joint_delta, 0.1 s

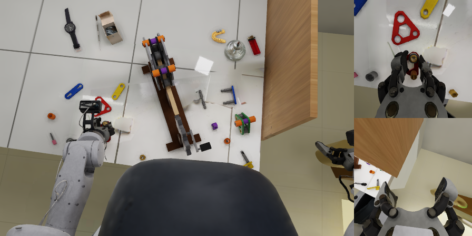R joints -105 -65 137 -114 -33 -45 65, 354 -447 206, 75 30 -58, 38 -93 1, 121. L joints 105 -76 -88 -115 76 14 -59, 337 301 26, 51 7 -86, 14 -99 1, 25. Camera 177 14 1030, 21 2 -98, 11 -99 0

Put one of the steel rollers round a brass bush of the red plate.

L503499499501496497510513
